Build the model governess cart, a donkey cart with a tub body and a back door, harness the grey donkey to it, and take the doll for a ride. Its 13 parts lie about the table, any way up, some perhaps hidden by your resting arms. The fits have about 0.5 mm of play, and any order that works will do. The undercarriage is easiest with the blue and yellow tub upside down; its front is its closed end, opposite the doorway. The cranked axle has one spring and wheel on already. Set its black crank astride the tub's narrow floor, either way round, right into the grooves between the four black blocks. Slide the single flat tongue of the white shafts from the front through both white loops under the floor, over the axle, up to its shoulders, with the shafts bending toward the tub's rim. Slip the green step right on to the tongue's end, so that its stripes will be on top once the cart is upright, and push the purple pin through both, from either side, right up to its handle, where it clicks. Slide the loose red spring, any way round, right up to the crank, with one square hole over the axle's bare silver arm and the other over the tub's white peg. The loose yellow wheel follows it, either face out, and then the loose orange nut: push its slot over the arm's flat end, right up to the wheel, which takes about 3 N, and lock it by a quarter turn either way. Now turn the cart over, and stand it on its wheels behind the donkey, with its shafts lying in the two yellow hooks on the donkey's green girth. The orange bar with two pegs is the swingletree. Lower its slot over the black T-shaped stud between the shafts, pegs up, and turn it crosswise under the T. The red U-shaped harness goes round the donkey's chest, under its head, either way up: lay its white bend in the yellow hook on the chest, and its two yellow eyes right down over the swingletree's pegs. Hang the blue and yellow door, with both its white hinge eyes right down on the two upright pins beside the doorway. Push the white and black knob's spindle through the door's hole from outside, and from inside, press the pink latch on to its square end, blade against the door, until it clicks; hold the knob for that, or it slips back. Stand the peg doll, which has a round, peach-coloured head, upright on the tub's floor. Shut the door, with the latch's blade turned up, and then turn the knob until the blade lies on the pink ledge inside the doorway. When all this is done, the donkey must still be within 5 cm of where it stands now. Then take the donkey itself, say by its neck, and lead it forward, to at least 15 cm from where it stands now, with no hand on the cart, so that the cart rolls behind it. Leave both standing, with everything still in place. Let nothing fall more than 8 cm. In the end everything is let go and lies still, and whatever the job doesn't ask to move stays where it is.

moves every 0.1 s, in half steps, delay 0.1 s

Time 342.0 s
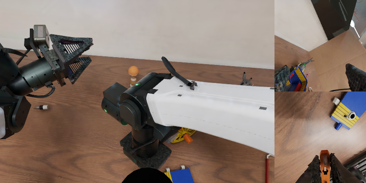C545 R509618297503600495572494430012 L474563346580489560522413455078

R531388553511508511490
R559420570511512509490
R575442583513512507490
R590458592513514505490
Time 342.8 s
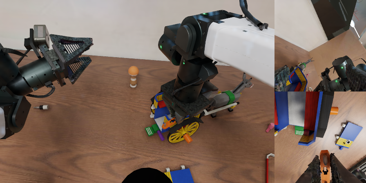C545 R533599323497600501555502416012 L474563346580489560522413455078

R602480598508512497490
R602480598508512497490
R603480600508512497490
R596490591508512497490
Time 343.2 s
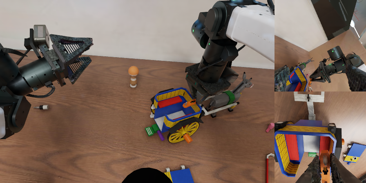C545 R551599340497600503545503411012 L474563346580489560522413455078

R587498584506512497490
R569528563502508498490
R554554553500506498490
R529590531496502498490
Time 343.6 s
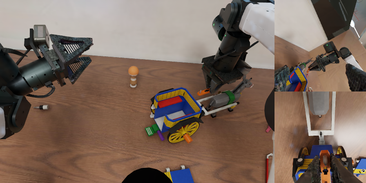C545 R565604353498600503537504407012 L474563346580489560522413455078

R512612515492500499490
R503580494490498499490
R501540488490500499490
R502502496
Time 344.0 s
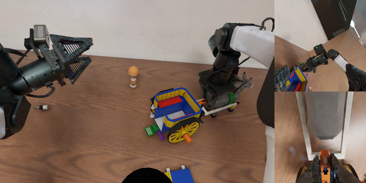C545 R567620356497600499537500407012 L474563346580489560522413455078

R500490500
R502490500
R502490500
R502492500
R502492500
R500492500
R500492502
R502492502
R502492502
R500492502
R500492502
R500492502
R500492502
R500492502
R500492502
R500492502
R500494502
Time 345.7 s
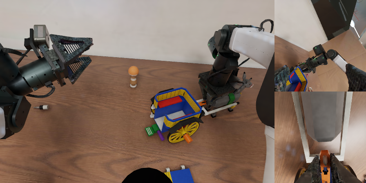C545 R567621356498600499537499407012 L474563346580489560522413455078

R498496502
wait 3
R500504500
R500508498502500500490
R500508496
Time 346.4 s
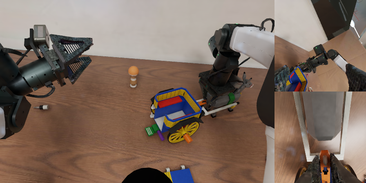C545 R567620356498600500537500407012 L474563346580489560522413455078

R499508492
R499512488
R499516488
R499516488
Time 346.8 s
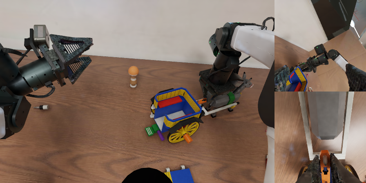C545 R567619357498600502537502407012 L474563346580489560522413455078

R499516488
R499512490
R499508494
hold
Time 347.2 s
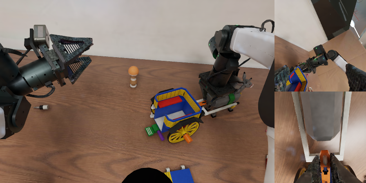C545 R567621355498600500537501407012 L474563346580489560522413455078

hold
R500504500
R500510500
R500508500
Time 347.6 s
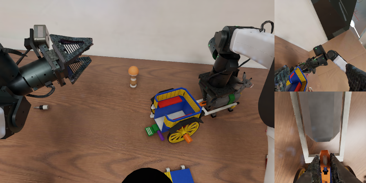C545 R567621355498600500537501407012 L474563346580489560522413455078

R500506498
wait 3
R500504500
R500506500
R500512500
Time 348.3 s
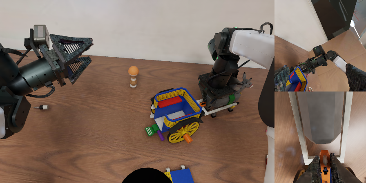C545 R567622355498600500537501407012 L474563346580489560522413455078

R500516500
R500518498
R500520498
R500514498
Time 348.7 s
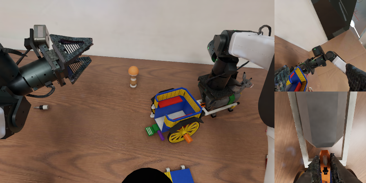C545 R567624355498600501537501407012 L474563346580489560522413455078

R500510498
R500508498
R500508498
R500508498
R500506500
R500506500
R500506500
R500506500
R500506500
R500506500
R500506500
R500506500
R500506500
R500506500
R500504500
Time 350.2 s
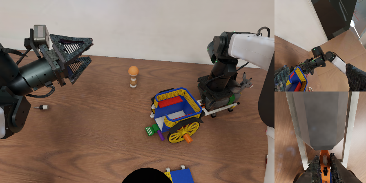C545 R567625355498600500536501407012 L474563346580489560522413455078

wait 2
R498500502500490500490
R496498504500478500490
R495498507500454500490
R493498511500436498490
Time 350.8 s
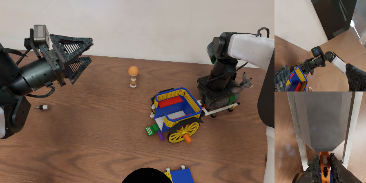C545 R567625355498600500541501409012 L474563346580489560522413455078

R489498513500418498490
R487498513500406498490
R487498511500396498490
R485498512500390500490
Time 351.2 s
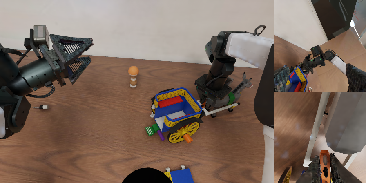C545 R567625357499600499570500429012 L474563346580489560522413455078

R483500510500388500490
R483498508500386500490
R480498506500390498490
R482500504500392498490
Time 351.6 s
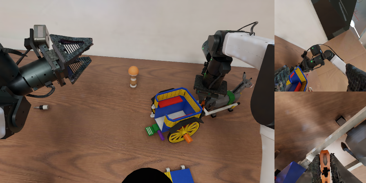C545 R565625358499600499596500473012 L474563346580489560522413455078

R484500502500402500490
R486500501500412500490
R488498499500428500490
R488498499500442500490
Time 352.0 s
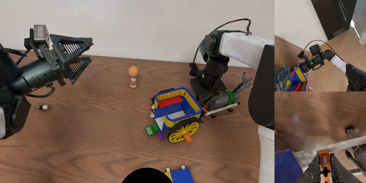C545 R563625359501600498598500518012 L474563346580489560522413455078

R492498499500462500490
R494498499500476500490
R494498499500484502490
R494498499500488502490
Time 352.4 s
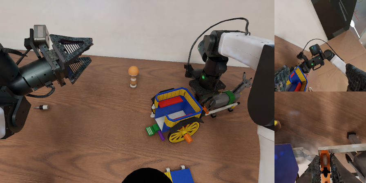C545 R562625359501600498594500533012 L474563346580489560522413455078

R494498499500490502490
R494498499500492502490
R496498498500492502490
R496498498500492502490
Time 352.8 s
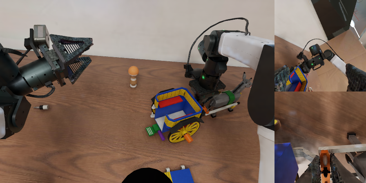C545 R562625359501600498594500535012 L474563346580489560522413455078

R496498498
R496498498
R496498498
R498500500500500500490
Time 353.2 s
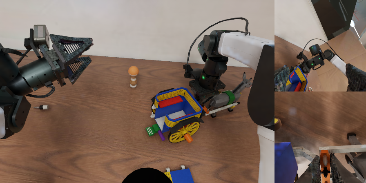C545 R562625359501600498593500537012 L474563346580489560522413455078

R502502500500504500490
R502502502500504500514
R502500500500504500508
R502500502500504500505
R502502502
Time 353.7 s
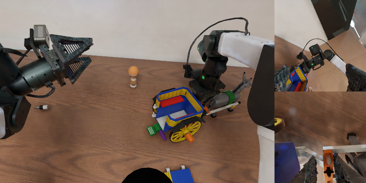C545 R562625359501600498593500537022 L474563346580489560522413455078

R500490500
R500476500
R498442502
R497408508
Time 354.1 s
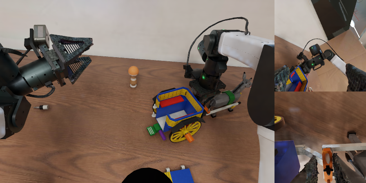C545 R562624358501600497593500537020 L474563346580489560522413455078

R492382505514498501540
R490372497522492502540
R478394460518472500540
R466400439522456500526
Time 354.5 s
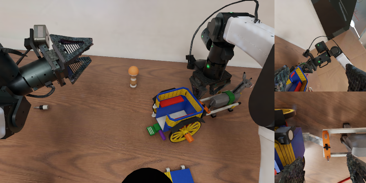C545 R562611356502600497592500539065 L474563346580489560522413455078

R452430402516436498513
R444462381510424497500
R443480371506418495500
R447484369503414494500
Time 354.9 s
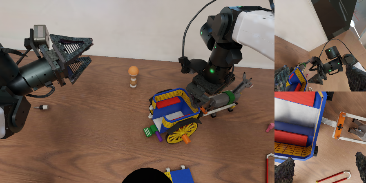C545 R554603340502600504575496566084 L474563346580489560522413455078

R447482371505414493500
R447484371508412495500
R449488372508414495500
R451490372506416495500
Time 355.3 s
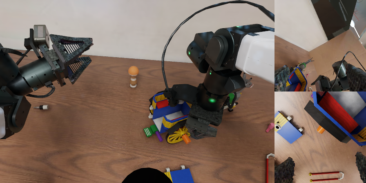C545 R545602321504600505542494591084 L474563346580489560522413455078

R457506388506424495500
R464520399506434495500
R476556426504452496500
R483582447504466498500
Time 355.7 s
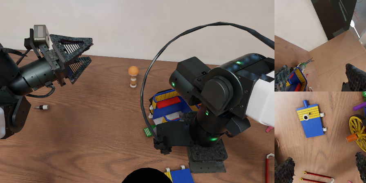C545 R536605299503600509495491599084 L474563346580489560522413455078

R497610468500484498500
R504624478498494498500
R509582485
R510540483496500496500
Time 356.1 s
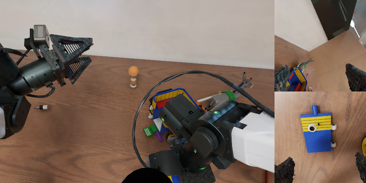C545 R533621296502599512484488598084 L474563346580489560522413455078

R501506492
hold
R500500496
R502500496
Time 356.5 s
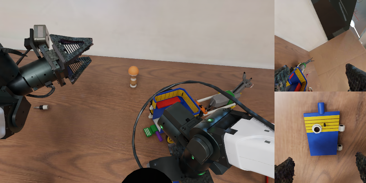C545 R534626294504599510483491598084 L474563346580489560522413455078

hold
hold
hold
hold
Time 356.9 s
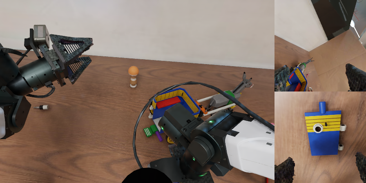C545 R535626294504599510483491598084 L474563346580489560522413455078

hold
hold
R498522502498500504500
R501542506499500508500
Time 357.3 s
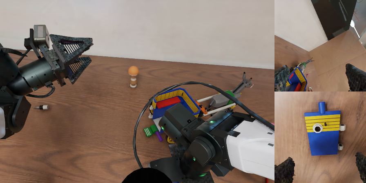C545 R534626294503599511484489598084 L474563346580489560522413455078

R504538500494500505500
R508540495492498501500
R502540498492498503500
R502538496492498503500
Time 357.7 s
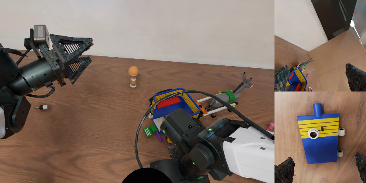C545 R534631296500599514485487598084 L474563346580489560522413455078

R503534494492498501500
R501528494492496501500
R502526496492498501500
R502526496494498501500
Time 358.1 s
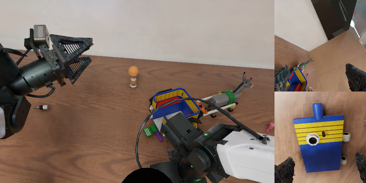C545 R534636296500599513484487598084 L474563346580489560522413455078

R502524496494498501500
R503524494492498501500
R501520494492498501500
R501516494494498501500
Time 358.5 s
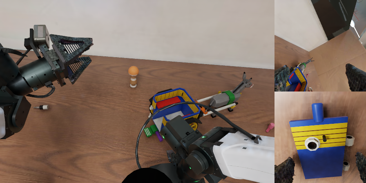C545 R534639296499599513485487598084 L474563346580489560522413455078

R501514494494498501500
R501512494494498501500
R501510494494498501500
R501508494494498501500
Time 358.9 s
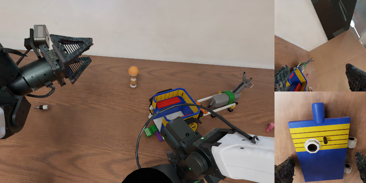C545 R534640296499599513485487598084 L474563346580489560522413455078

R501508494494498501500
R501508494494498501471
R501508494494498501471
R502506498496500498487
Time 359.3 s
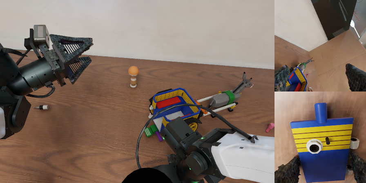C545 R534640296499599511484489598065 L474563346580489560522413455078

R502504500498500498494
R500504500498500498494
R502504500498500498494
R502504500498500498504
R502504500
R502504500
R502504498
hold
R502504500
R502504500
hold
R500494500
R500484500
R500464502
R496448504
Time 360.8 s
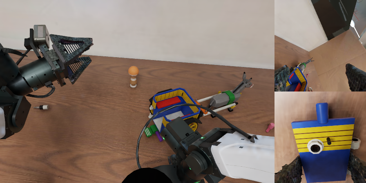C545 R535640295500600509484491598062 L474563346580489560522413455078

R490450517507500505500
R482460526511500509500
R486474521509500507500
R488478517507500505500
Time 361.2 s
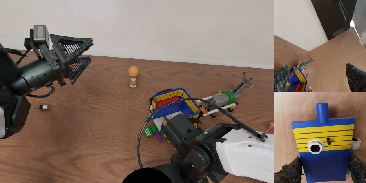C545 R536636294501600508484492598062 L474563346580489560522413455078

R490478517507500505500
R490478517507500505500
R489482515506500503500
R493488509
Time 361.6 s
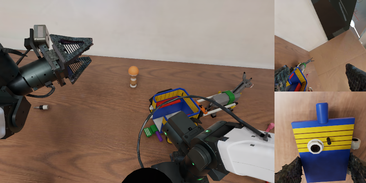C545 R535635295499600510484490598062 L474563346580489560522413455078

R496494502
hold
hold
hold
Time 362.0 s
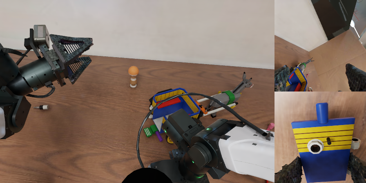C545 R534634296499599510484490598062 L474563346580489560522413455078

hold
R502474500 L523488486499494510493
R502450498500502502500 L543476472500488522493
R484424526510514523500 L556442460516484539489
R469412549518524540500 L553410465533482549492
R458406562520532556500 L546412473536480561489
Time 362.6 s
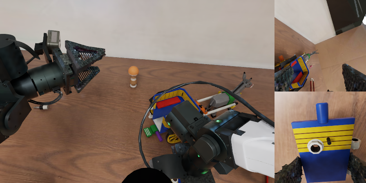C545 R535627296497599511486489598062 L481566341580505560530410468068

R452404565519534566500 L542424478535482569493
R446404568517532573500 L538428482540486578491
R442402566516528575500 L537430484543490584493
R442400564514522575500 L537436488543498592500
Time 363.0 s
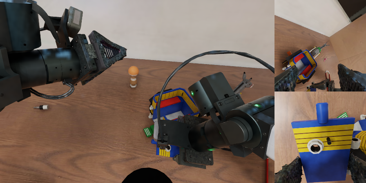C545 R528608310467589532513471595062 L493557331574530560561431460053

R442398562512516575500 L535444490544502598500
R444396562511510573500 L517454504539498568500
R444396560511506573500 L498464516532494537500
R444400560511502569500 L482480518520490518500
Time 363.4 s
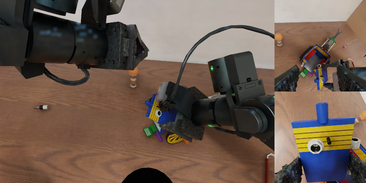C545 R521591323442565549535466587062 L501551327561550562579468448051

R447406558507498566500 L489486509511494511500
R450412559504492560500 L494486505509496505500
R454412561506488558500 L498486502506498503500
R470448537498490538500 L500490500
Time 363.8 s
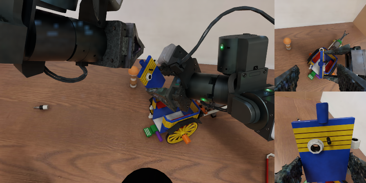C545 R512572336424533556546466582062 L499550329556550566582476449051

R485486512488492521500 L502492500
R494504501489496509500
R496504504494498505500
R499504508
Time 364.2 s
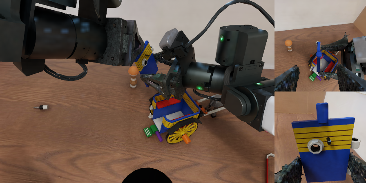C545 R510568338419525553547473584062 L499548329555549567583477449051

R499504508
R501504506
R500500504
hold
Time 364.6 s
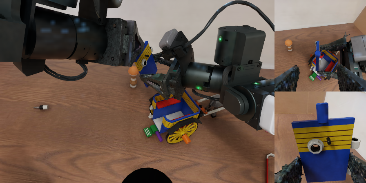C545 R509568339418525552547474585062 L499548329555549567583477449051

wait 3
L508510515
L515520529
L515520529
L513528525
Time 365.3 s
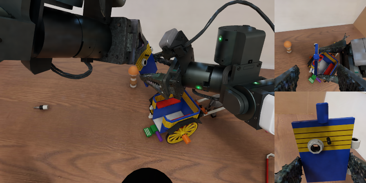C545 R509568339418525552547474585062 L501549331556548568582477448051

L511528525
L506530523498500504500
L506534521496500504500
L504532520
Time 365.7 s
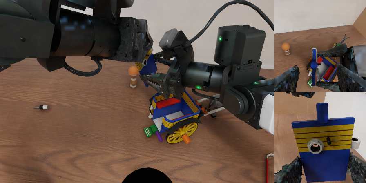C545 R509568339418525552547474585062 L504550334556547568582477448051

L504532520
L502534518
L502536518
L502536518
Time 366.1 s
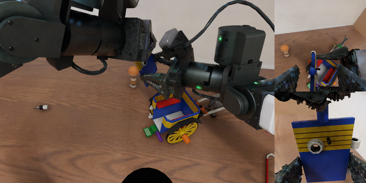C545 R509568339418525552547474585062 L505551336556547568582477448051

L500536516496498504500
L497534514496498504500
L495532511496498504500
L493530509496500504500
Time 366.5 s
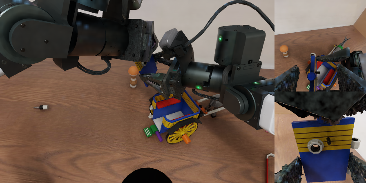C545 R509568339418525552547474585062 L507552337556547568582477448051

L493528509494500505500
L493528509494500505500
L493528509496498504460
L494524505496500502460
L496514502498500500478
